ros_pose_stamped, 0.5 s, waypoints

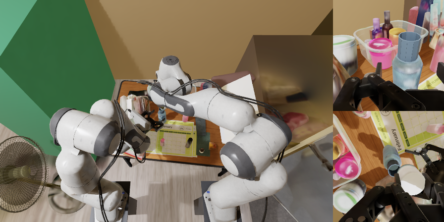R 450 10 253, -5 9 -100, -88 47 8, 38. L 454 38 121, 72 -64 -27, -66 -75 1, 84. Camera -92 5 1207, 47 -1 -88, -1 -100 1
right_pose: {position: {x: 0.4500, y: 0.0104, z: 0.2527}, orientation: {x: -0.511, y: 0.858, z: 0.050, w: 0.001}}
right_gripper: {position: 0.0380}
left_pose: {position: {x: 0.4540, y: 0.0382, z: 0.1208}, orientation: {x: 0.747, y: -0.280, z: 0.564, w: 0.215}}
left_gripper: {position: 0.0841}

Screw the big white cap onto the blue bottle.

right_pose: {position: {x: 0.4642, y: 0.0180, z: 0.2306}, orientation: {x: -0.600, y: 0.800, z: 0.005, w: 0.000}}
right_gripper: {position: 0.0000}
left_pose: {position: {x: 0.4746, y: 0.0186, z: 0.1052}, orientation: {x: 0.745, y: -0.285, z: 0.565, w: 0.210}}
left_gripper: {position: 0.0838}
